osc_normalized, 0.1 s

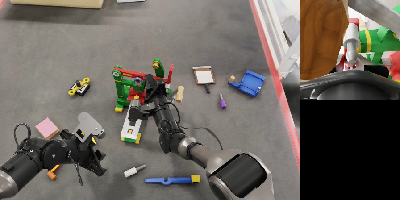R 523 -16 166, 97 25 2, 0 8 -100, 22. L 295 134 124, 37 -31 -87, 68 73 3, 42. Camera 22 -23 795, 56 0 -83, 1 -100 0

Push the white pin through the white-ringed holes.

[0.000, 0.000, 0.000, 0.000, 0.000, 0.000, 1.00, -0.022, -0.056, -0.052, 0.011, 0.014, -0.065, 0.04]
